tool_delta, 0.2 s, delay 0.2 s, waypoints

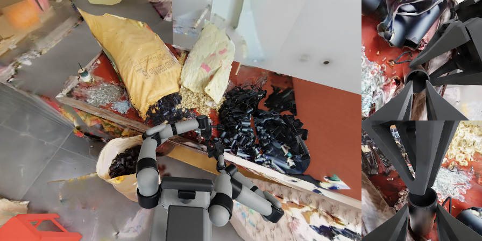R 199 1131 546, -44 20 88, 89 0 45, 31. L 190 1096 560, 24 95 -22, -9 -20 -97, 15. Camera 1174, 1 85 53, 100 -1 0

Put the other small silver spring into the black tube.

R500500500500499500493 L470495487506495487501
